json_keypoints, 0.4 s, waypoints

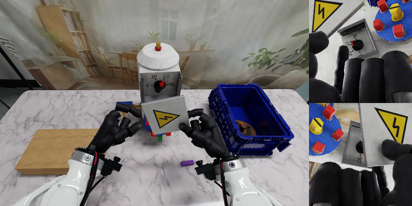R 425 -90 275, 23 86 45, -96 15 22, 6, tips -6 -151 189, 1 -153 180, -30 -138 95, -13 -136 83, 2 -128 80. L 425 34 278, 15 -96 24, 98 11 -19, 24, tips -31 151 185, -21 172 180, -29 139 86, -18 136 76, 1 130 70. Camera 166 -11 624, 68 0 -73, 0 -100 0
{"right": {"points": [396.8, -193.9, 221.9, 437.3, -92.2, 272.6, 412.6, -88.4, 278.2], "thumb": [-5.8, -151.4, 189.4], "index": [1.3, -153.1, 179.7], "middle": [-29.7, -137.6, 94.6], "ring": [-13.3, -136.4, 82.5], "little": [1.9, -128.3, 80.2]}, "left": {"points": [406.5, 148.9, 249.8, 446.1, 36.0, 273.8, 403.2, 31.3, 282.2], "thumb": [-31.5, 151.1, 184.6], "index": [-21.2, 172.2, 180.4], "middle": [-29.0, 139.1, 85.7], "ring": [-17.9, 136.1, 75.8], "little": [1.1, 130.4, 69.7]}}

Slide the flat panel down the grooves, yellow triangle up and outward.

{"right": {"points": [471.2, -201.8, 327.6, 477.3, -83.1, 347.2, 457.3, -83.7, 346.9], "thumb": [-5.9, -151.3, 189.5], "index": [1.2, -153.4, 180.0], "middle": [-29.8, -137.6, 94.6], "little": [1.8, -128.5, 80.1]}, "left": {"points": [369.8, 250.1, 216.7, 433.6, 148.3, 239.5, 389.5, 133.8, 248.7], "index": [-21.0, 171.9, 180.2], "little": [1.0, 130.5, 69.6]}}
